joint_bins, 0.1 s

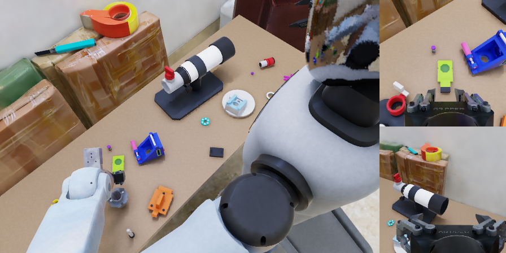R joints -132 50 110 123 54 -33 -50, 304 -436 774, 75 34 -57, 42 -91 1, 103. L joints 149 13 -84 -114 -75 30 -2, 408 264 508, 35 -30 -89, -65 -76 0, 39. Camera -15 357 1415, 36 -37 -86, -72 -70 0

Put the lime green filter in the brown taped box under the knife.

128 128 128 128 128 128 128 255 129 130 128 129 127 126 127 93
